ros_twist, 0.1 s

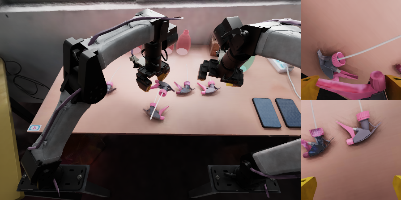R 316 -254 143, 34 -7 -94, -25 -97 -2, 89. L 329 -17 106, -9 -3 -100, 71 -70 -4, 71. Camera -80 -6 558, 59 0 -81, 0 -100 0

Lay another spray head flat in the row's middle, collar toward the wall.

right_twist: {linear: {x: 0.000, y: 0.000, z: 0.000}, angular: {x: 0.00, y: 0.00, z: 0.00}}
right_gripper: {position: 0.089}
left_twist: {linear: {x: -0.005, y: -0.006, z: 0.001}, angular: {x: 0.00, y: 0.00, z: 0.00}}
left_gripper: {position: 0.030}
